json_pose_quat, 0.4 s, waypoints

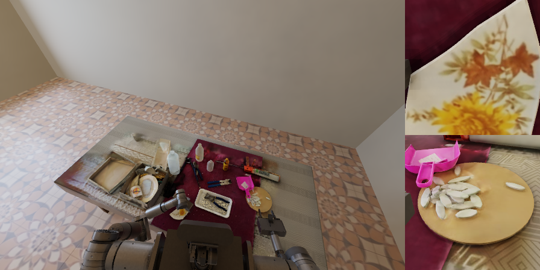R 370 -426 111, 94 -1 -35, -1 -100 0, 80. L 375 145 18, 7 -5 -100, -50 -87 0, 76. Camera -78 13 1263, 70 4 -71, 9 -100 3
{"right": {"position": [0.370, -0.426, 0.111], "rotation": [0.002, 0.823, -0.002, 0.568], "gripper": 0.080}, "left": {"position": [0.375, 0.145, 0.018], "rotation": [0.013, 0.966, -0.256, 0.042], "gripper": 0.076}}

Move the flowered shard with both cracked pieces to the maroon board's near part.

{"right": {"rotation": [0.001, 0.823, -0.002, 0.568]}, "left": {"position": [0.374, 0.148, 0.012], "rotation": [0.015, 0.965, -0.257, 0.043], "gripper": 0.062}}
